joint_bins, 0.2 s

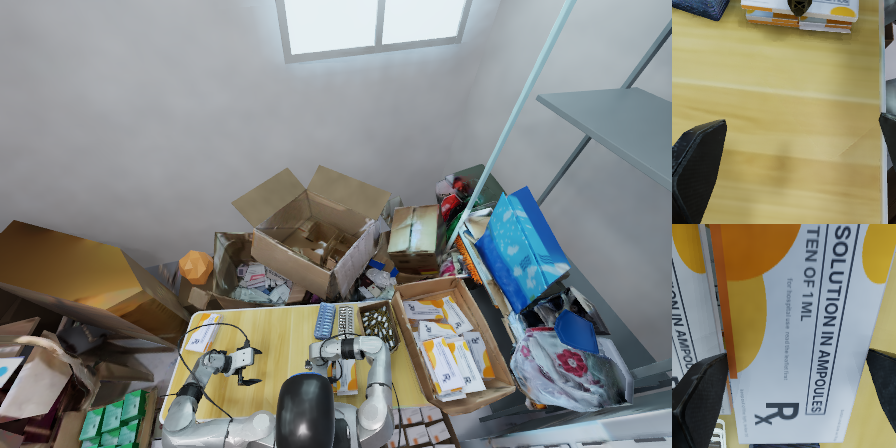R joints -76 -24 86 1 -21 -9 73, 213 2 52, -1 0 -100, 0 100 0, 75. L joints -67 104 -93 1 -55 -23 -66, 207 210 152, 5 -71 -70, -100 -9 2, 81. Camera -49 -63 1125, 67 -3 -74, -7 -100 -3

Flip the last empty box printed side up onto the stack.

128 128 128 128 128 128 128 202 128 128 129 128 128 128 128 255
